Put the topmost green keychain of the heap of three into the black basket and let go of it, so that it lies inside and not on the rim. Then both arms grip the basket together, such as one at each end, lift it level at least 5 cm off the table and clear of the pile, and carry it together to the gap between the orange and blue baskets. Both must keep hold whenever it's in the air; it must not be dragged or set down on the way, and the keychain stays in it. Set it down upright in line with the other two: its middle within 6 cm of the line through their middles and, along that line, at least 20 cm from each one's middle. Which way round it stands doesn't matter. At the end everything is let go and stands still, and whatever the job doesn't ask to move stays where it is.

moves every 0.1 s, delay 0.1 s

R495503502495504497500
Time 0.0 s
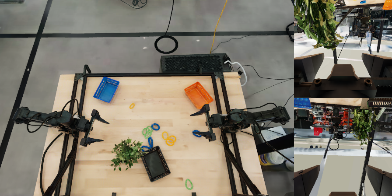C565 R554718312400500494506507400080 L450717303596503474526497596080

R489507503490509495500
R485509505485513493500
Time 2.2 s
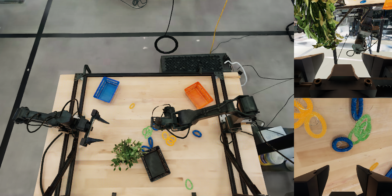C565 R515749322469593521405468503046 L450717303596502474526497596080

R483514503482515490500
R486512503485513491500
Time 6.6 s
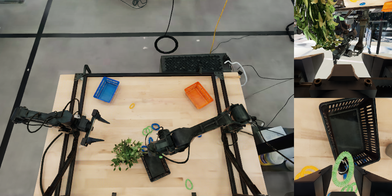C565 R516743276479597492406478475035 L454717304596509475525501597080

R495502459514480496490 L523503506495498513500
R493510461515478496490 L526505507495498515491
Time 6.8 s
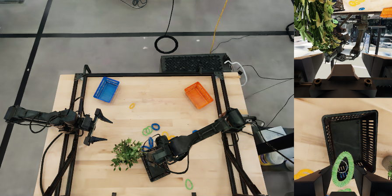C565 R515744270482598497409482463035 L457718305596515476523505597080

R490519467515478495490 L528506507495498517491
R487532483510486497490 L528508508495497518490
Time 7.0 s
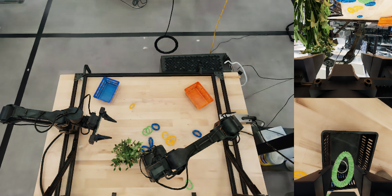C565 R514747263485599504415489448035 L463719306594525476521511597072

R487538496506492499490 L528509508495497518494
R489534501502498500490 L528508508495497517492
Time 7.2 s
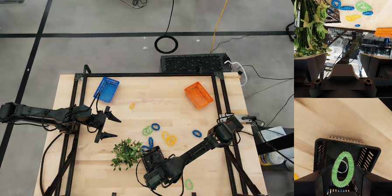C565 R511757262485599508419493442035 L470722308589540478516519597066

R492525501 L527508507495498517495
R496512500500500500514 L527509507495498518493
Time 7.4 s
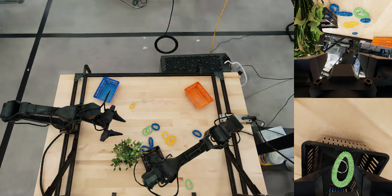C565 R510760262485599508419493441035 L474723310585547478513523597063

R499506500500500499513 L527509507495497519495
R500500500500500499511 L527508507495497518492
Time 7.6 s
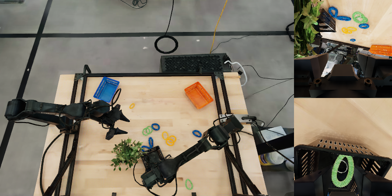C565 R510761262486599508419493442045 L480725311579557477508527596058

R500498500 L527508506495497518494
R504487500502495500500 L527509504495498518492
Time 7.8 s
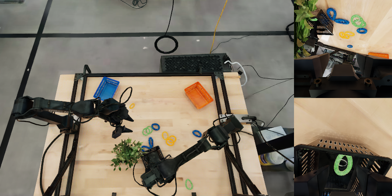C565 R510761262486599508419494442046 L485727313572565477502531595053

R507476500504491501500 L528510502495497518495
R506473500508480501500 L527512498495497518492
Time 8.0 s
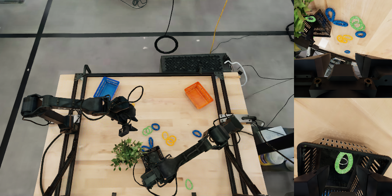C565 R511757262486598510423495437046 L491729313563573475496535594049

R506477501512472501500 L525512496495497518494
R506479500514468501500 L523513492495498518493
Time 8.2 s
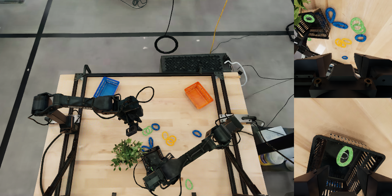C565 R512752263483598514436500423046 L496731312555580474490537592044

R506480499514468501500 L522514488495497518500
R508484493514468501500 L519515483495497518500
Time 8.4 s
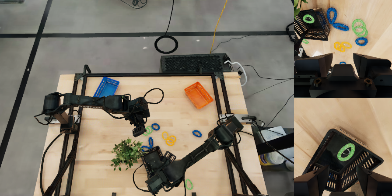C565 R514747262477596519460509409046 L501735309542586472481539590040

R510487488514468501500 L516515480495497517500
R510496484514468501495 L512515478495497518500
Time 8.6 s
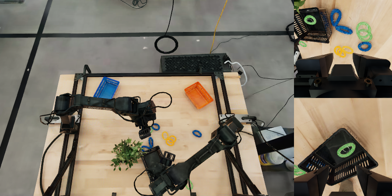C565 R516745260474594521476515404046 L504737307535589470476539589040

R509501482514468501495 L509515476494497518500
R508505482514468501500 L505514475495498515500
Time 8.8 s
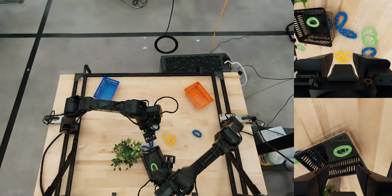C565 R518746256467591523504526403042 L506741301522592467468539586040

R507506481514468501500 L505513475496499512500
R506505484511473501500 L503512477498499507500
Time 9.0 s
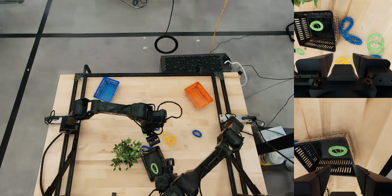C565 R520747253462590523520532407042 L507743297517592465465539585040

R505504487509479500500 L502510479
R502502494505489500500 L501506489
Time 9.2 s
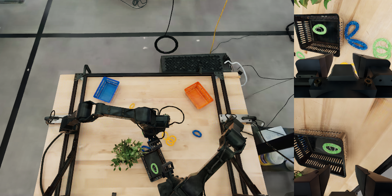C565 R521748251459588522534537414042 L507744293515592464464539585040

R500500498502496500500 L501502497
hold
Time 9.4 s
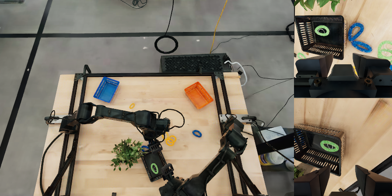C565 R521748250458588522538539416042 L507745292515592464464539585040

hold
hold
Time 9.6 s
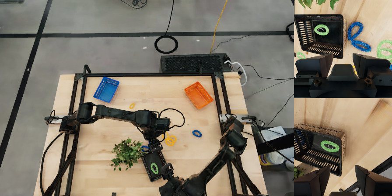C565 R521748250458588522537539416042 L508745292515592464464539585040

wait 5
R495509502500501501495 L502509497
R492517504499501501495 L503518493
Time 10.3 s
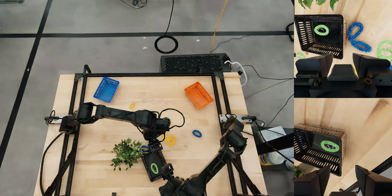C565 R520748250458588522537539416040 L508746291515592464464539585040

R490521505499501500489 L503522493500500500489
R491519505500500500491 L503520494500500500489
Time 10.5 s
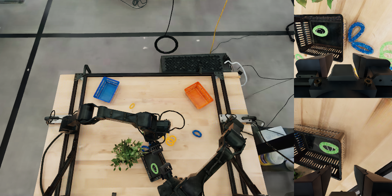C565 R518754252458588522536538415032 L508752289515592464464539585033

R493516504500500500490 L503516495500500500488
R494513504500500500494 L502513496500500500494
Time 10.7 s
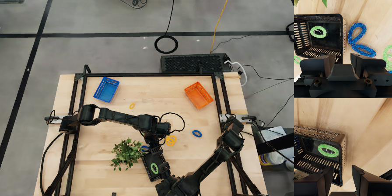C565 R516757253458588522535538415026 L509755288515592464464539585026

R497507502500500500488 L501507498500500500488
R499503500500500500490 L500502499500500500490
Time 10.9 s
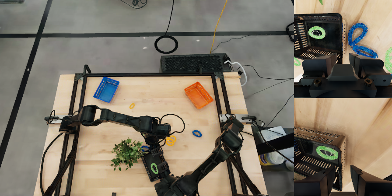C565 R516758253458588522535538415021 L509756288515592464464539585021

R501501499500500500488 L500500500500500500488
R500501500500500500493 L500501500500500500493
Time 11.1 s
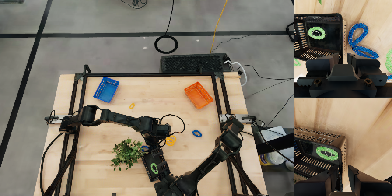C565 R516758253458588522536538415012 L509756288514592464465539585012

R500501500500499500488 L501500501500500500488
R501501499500499499491 L500500501500500500491
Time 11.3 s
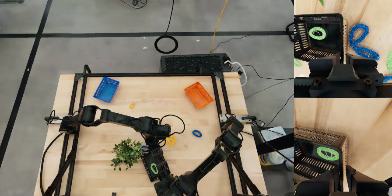C565 R516758254457588522535539415006 L509756287514592464465539585008

R501501499500500499494 L500500500500500500492
R500501499500500500494 L500501501500499501492
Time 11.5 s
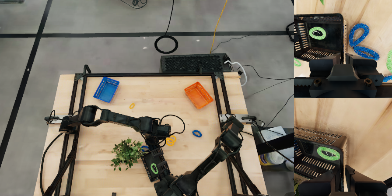C565 R515758254458588522535539415006 L509756287515592464465539585008

R500500500500500500494 L500501501500500501492
R501491500 L500490500
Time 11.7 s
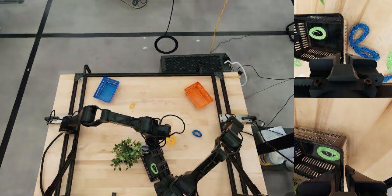C565 R515758254457588522535539415006 L509756287514592464465539585008

R501481500 L499482501
R502469504 L500469504
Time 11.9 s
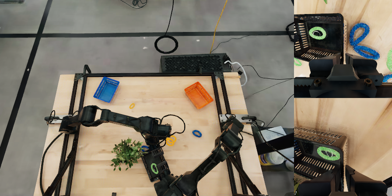C565 R516753254458588523535539415006 L509751288514592464465539585008

R504461506 L501461506
R505462507 L503462508
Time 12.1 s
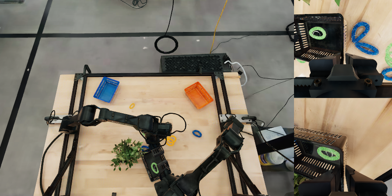C565 R516747255458588523535539415006 L510745288514592464465539585008

R505467508 L503467509
R504483504 L502482505
